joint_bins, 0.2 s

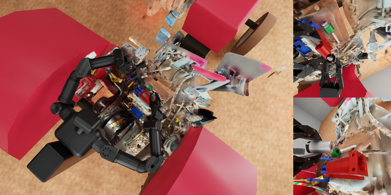R joints -84 -73 80 -118 134 -33 -26, 534 -187 274, 50 56 -66, -86 33 -39, 39. L joints 73 166 76 -52 136 64 -8, 537 -83 305, 0 -70 -72, -50 -62 61, 57. Camera 324 -289 1586, 12 10 -99, 66 -76 0

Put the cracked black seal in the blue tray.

128 128 128 128 128 128 128 68 130 130 130 128 131 123 129 142
